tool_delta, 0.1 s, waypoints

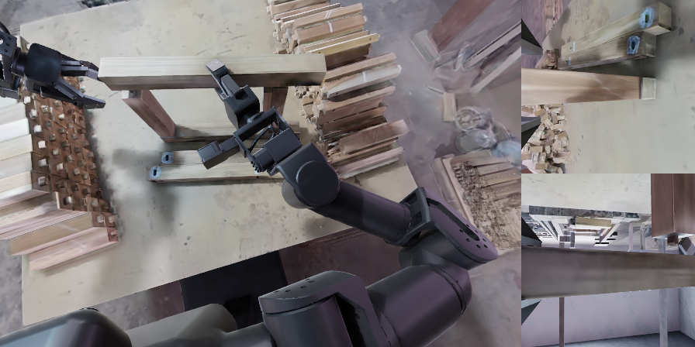R -90 412 322, -58 -1 82, 1 -100 0, 45. L -360 458 316, 72 70 4, -5 0 100, 60. Camera 725, 1 97 25, 100 -1 0

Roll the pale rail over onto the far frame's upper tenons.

R500498500500500500455 L500500499500500500499
